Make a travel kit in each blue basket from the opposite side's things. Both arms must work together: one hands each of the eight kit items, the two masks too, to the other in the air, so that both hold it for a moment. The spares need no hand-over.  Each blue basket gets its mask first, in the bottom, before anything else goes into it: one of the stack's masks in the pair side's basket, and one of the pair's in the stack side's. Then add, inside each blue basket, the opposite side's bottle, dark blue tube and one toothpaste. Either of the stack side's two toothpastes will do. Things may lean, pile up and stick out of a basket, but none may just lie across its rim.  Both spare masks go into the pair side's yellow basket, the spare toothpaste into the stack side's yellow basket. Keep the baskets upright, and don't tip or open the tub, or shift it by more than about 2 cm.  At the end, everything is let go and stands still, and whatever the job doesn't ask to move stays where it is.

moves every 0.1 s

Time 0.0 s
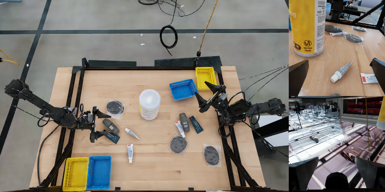C566 R568693349429479567432496427080 L457717306598520506509485402080

R496500497500498500500 L502501504503500502500
R492501493500497499500 L504503507505500504500
R481500484500492499500 L509505513512500511500
R472500476500488498500 L513508517518499516500
R461498466500482497500 L516508520520500521500
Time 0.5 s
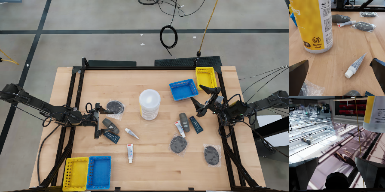C566 R560693341420482557442498419080 L460720312593536511511504401080

R453496459500478496500 L516509519520501524500
R447497454500476495500 L514509519518502527500
R444499450499476494500 L512509518517503529500
R443505449498479495500 L510509520513504530500
R443510450498482495500 L508510520510505530500
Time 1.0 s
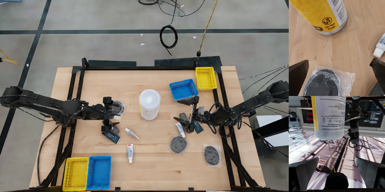C566 R536694319404491525474502403080 L465725321569569521498531405080

R445517452499486496500 L503510522506505531500
R447525453499488496500 L499510521503506532500
R450533455499490497500 L491511523498506532500
R451537458498491498500 L486510523495506531500
R456538461499493498500 L481510522491505528500
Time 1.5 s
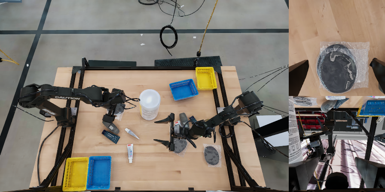C566 R508710294400498504496500400080 L461731333521597514471520406080

R460536464499495498500 L479509522488504526500
R472526475 L483508517490502518500
R481515484 L488505513493501510500
R491506493 L495503506497501504500
R497501498 L499501503
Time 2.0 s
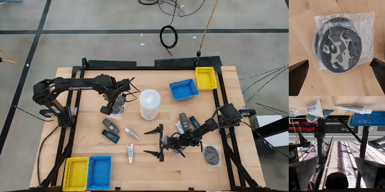C566 R498720284400500501499500400080 L455734339498600500466500406080

hold
hold
hold
L500506499500502500500
L500514498500504500500
L500524498500507499500
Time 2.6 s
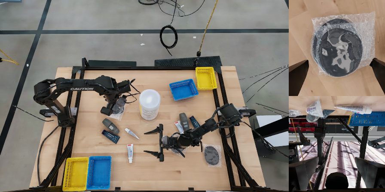C566 R498720284400500501499500400080 L455737339499600500463500407080

L501530498500509499500
L500527498500505500500
L500520499
L500511500
L500506500
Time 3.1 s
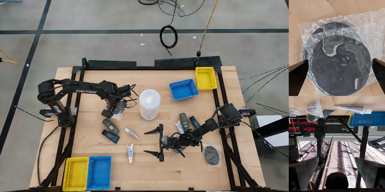C566 R498720284400500501499500400080 L455747338500600500457500410080

L500502499500500500460
L500501500501500500460
L499501500500500500460
L499501500500500500460
L500500500500500500460
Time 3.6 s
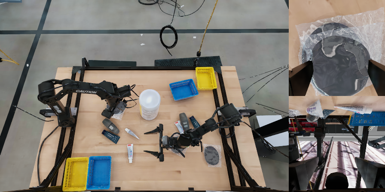C566 R498720284400500501499500400080 L455748338500600500457500410065

L499500500500500501460
hold
hold
hold
hold
L500497500
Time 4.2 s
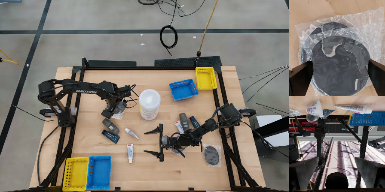C566 R498720284400500501499500400080 L455747338499600500457500410065

L500494500
L508483497502501496490
L515474494504500493490
L533471480509500481490
L546471468512499470490
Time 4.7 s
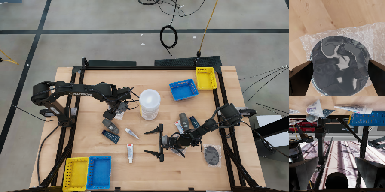C566 R498720284400500501499500400080 L464738333516598509457515411065

L545474460510498463490
L538476462506497460490
L529479463501497461490
L524480463496497462490
L518482465492498465490
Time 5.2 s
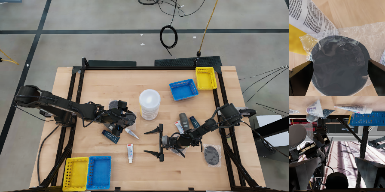C566 R498720284400500501499500400080 L482728314572567518482543411065

L515484466489499468490
L512484468487500471490
L510485468486501473490
L508485468483501475490
L508485466481502476490
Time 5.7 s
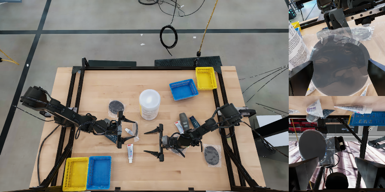C566 R498720284400500501499500400080 L489720298596527507500525403065

L508485463480502478490
L508483460480503479490
L507486469485502485490
L507490478490502491490
L504495490495501496490
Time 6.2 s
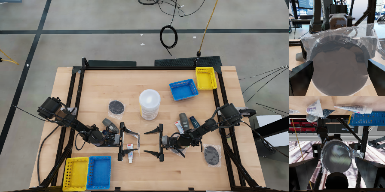C566 R498720284400500501499500400080 L493714284600502501500501400065

L501499497
hold
hold
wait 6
R500499499500499501500
R501497496
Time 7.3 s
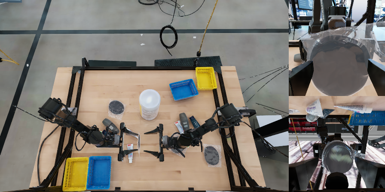C566 R498719284400499501499499400080 L494713283600501500500499400065

R501499497
R501500499
hold
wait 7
R497501499
R493500499
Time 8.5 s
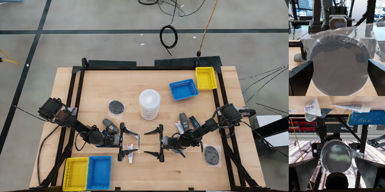C566 R498719283400499500500499400080 L494713283600501500500499400065

R488500499
R485500500
R486499500
R488499500
R493500500
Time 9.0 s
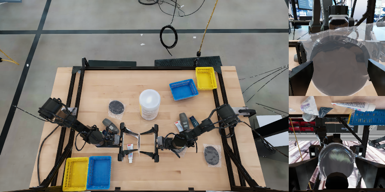C566 R492719283400499500500499400080 L494713283600501500500499400065

R496500499
R498500500500500500460
R499500500500500500460
R500500500500500500460
R500500500500499500460
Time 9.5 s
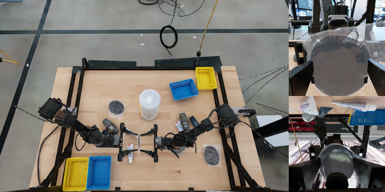C566 R491719283400499501499499400066 L494713283600501500500499400065

R500501500500499500460
R500500500500500500460
hold
hold
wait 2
L500499500500500500516
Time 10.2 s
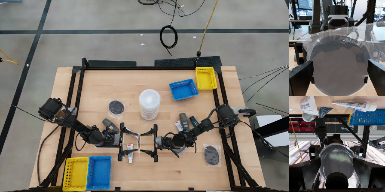C566 R491719283400499500500499400066 L494713283600501500500499400065

L500500500500499500516
R508501500 L493500500500500500514
R517501500 L486500500
R537503507504502496490 L478509494508502506500
R552504515507504492490 L475516487516504512500
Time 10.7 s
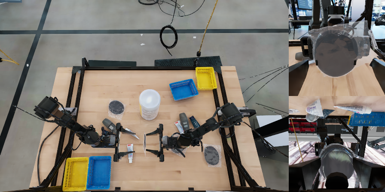C566 R501720285400503501499503400066 L488714281600505499499505400080

R557506532512506486490 L482519485523507516462
R554508545515507482490 L492521485526509519462
R545508548516508479490 L498515487524510518474
R537507545515508478490 L498513488523511518493
R531506542513506478490 L498511490523512519500
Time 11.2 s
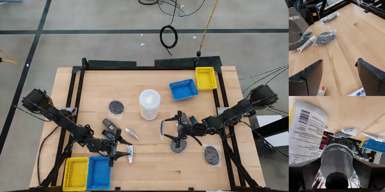C566 R523722304405529515493527404066 L483723275593535492478537410043

R528506540511506477490 L499510491523513520500
R526506539510505475490 L499510492523514521500
R526506540510505473490 L498511492522516522500
R528506544508505468490 L498511493521517524500
R529506547507505465490 L498510493521518525500
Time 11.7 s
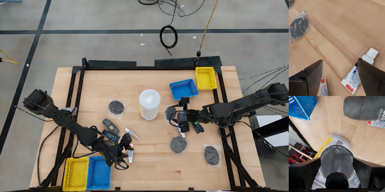C566 R538725327434567533503547412066 L482729271566575491436549441043

R531506551502505461490 L498508493519519526500
R531507552498504458490 L498509494517519527500
R532507553491503459490 L497509494514520527500
R532507554487503460490 L497509494512520527500
R532506554483504464490 L497508495509517525500
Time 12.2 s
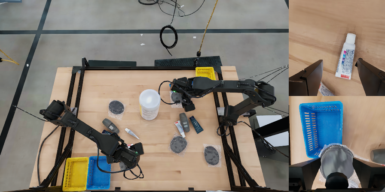C566 R551728351489595528524530408066 L481733269526596496406524475043

R530505551481504469490 L497507496508515523500
R522504538485503480490 L498504497505510516500
R514502525490501488490 L499502498503506510500
R506501511496500495490 L499502499501502504500
R502500503 L500501499
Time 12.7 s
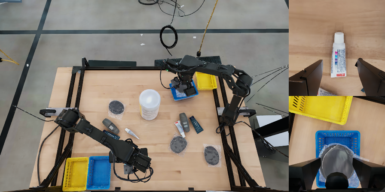C566 R561729368523597507526501403066 L480735268500600501400501491043

hold
hold
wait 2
R499508501 L500508499
R498515502 L500516499
R499526501 L499528499
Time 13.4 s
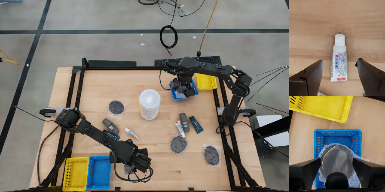C566 R560733368523597507526501403066 L480739268501600501400501491043

R499532500 L500535499
R500529500 L500530499
R500521500 L500521500
R499512501 L500511500499500500460
R499507500 L499506500499500501460
